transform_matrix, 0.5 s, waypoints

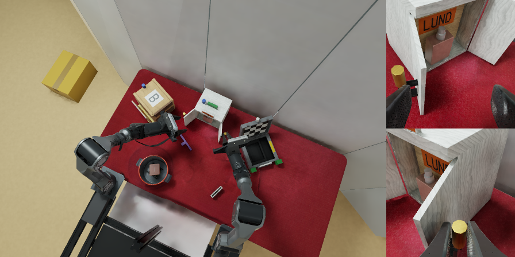R 429 -112 122, 70 58 -41, 64 -77 0, 13. L 384 101 146, 59 -62 -52, -64 -75 16, 69. Camera 99 -110 1290, 24 13 -96, 42 -91 -1
right matrix: 0.317 0.641 0.699 0.429 0.267 -0.768 0.583 -0.112 0.910 0.002 -0.415 0.122; gripper: 0.013
left matrix: 0.483 -0.643 0.594 0.384 -0.239 -0.749 -0.618 0.101 0.842 0.157 -0.516 0.146; gripper: 0.069

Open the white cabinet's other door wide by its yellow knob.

right matrix: 0.313 0.651 0.691 0.426 0.272 -0.759 0.592 -0.117 0.910 0.003 -0.414 0.123; gripper: 0.024
left matrix: 0.376 -0.583 0.721 0.348 0.027 -0.770 -0.637 0.069 0.926 0.259 -0.274 0.161; gripper: 0.070
